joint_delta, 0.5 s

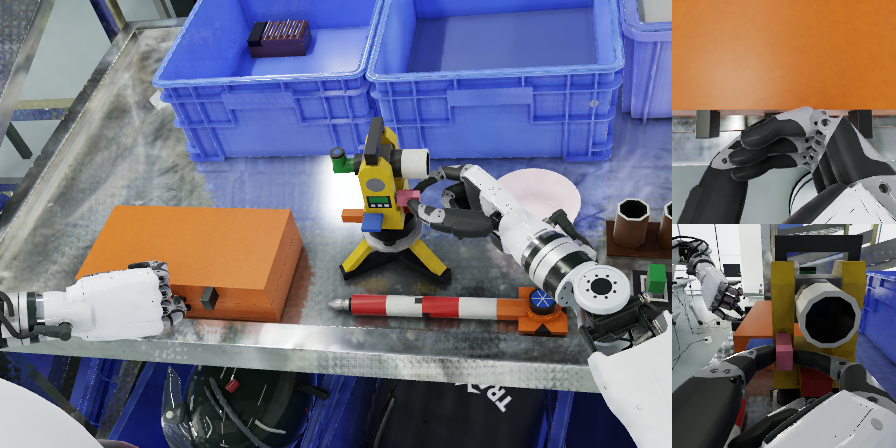R joints -33 -29 25 -88 -38 21 13, 566 -93 136, 9 100 1, 100 -9 0, 10, tips 14 107 190, 12 149 198, -3 112 149, -21 118 147, -39 122 154. L joints -64 66 -72 -96 -86 -31 31, 493 226 56, 44 -5 -90, -11 -99 0, 21, tips 74 111 180, 67 160 185, 66 116 142, 83 113 134, 100 129 128. Camera 3 -176 721, 66 21 -72, 10 -98 -19

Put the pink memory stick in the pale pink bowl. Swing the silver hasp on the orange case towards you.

R506468485512491486531490i500500500 L622565486410389788486479t500500500i500500500
